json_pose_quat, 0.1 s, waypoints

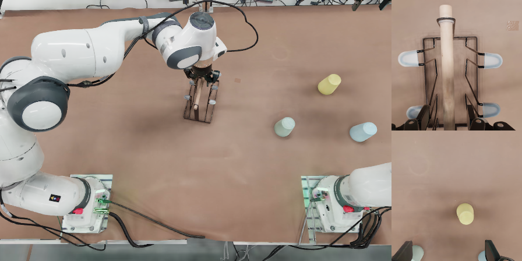R 579 -533 402, -7 0 -100, 2 -100 0, 84. L 444 26 167, 0 1 -100, -23 -97 -1, 46. Camera -42 32 1050, 30 2 -95, -1 -100 -3
{"right": {"position": [0.579, -0.533, 0.402], "rotation": [0.001, -0.999, -0.011, 0.037], "gripper": 0.084}, "left": {"position": [0.444, 0.026, 0.167], "rotation": [0.003, -0.994, 0.113, 0.002], "gripper": 0.046}}

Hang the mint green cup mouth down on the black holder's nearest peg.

{"left": {"position": [0.445, 0.034, 0.211], "rotation": [0.002, -0.994, 0.113, 0.000]}}
